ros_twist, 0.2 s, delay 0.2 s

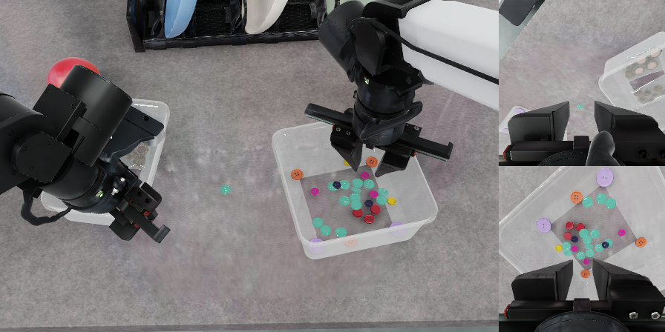R 293 -139 74, 0 -2 -100, 42 91 -2, 23. L 222 134 110, 25 -26 -93, 69 73 -2, 29. Camera -116 -11 717, 54 3 -84, 0 -100 -3

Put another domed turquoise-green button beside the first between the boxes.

right_twist: {linear: {x: 0.005, y: 0.008, z: -0.030}, angular: {x: -0.03, y: 0.05, z: -0.06}}
right_gripper: {position: 0.022}
left_twist: {linear: {x: -0.020, y: 0.024, z: 0.000}, angular: {x: -0.06, y: -0.11, z: -0.04}}
left_gripper: {position: 0.029}
